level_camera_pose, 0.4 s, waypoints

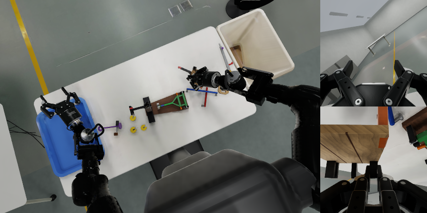R 159 828 255, -58 76 29, -49 -3 -87, 13. L -482 698 152, -60 -13 79, 57 62 54, 88. Camera 926, 0 99 12, 100 0 0
R540707314442576529451497413013 L379674288440487579557562554088

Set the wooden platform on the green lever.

R530705299431571513478496403000
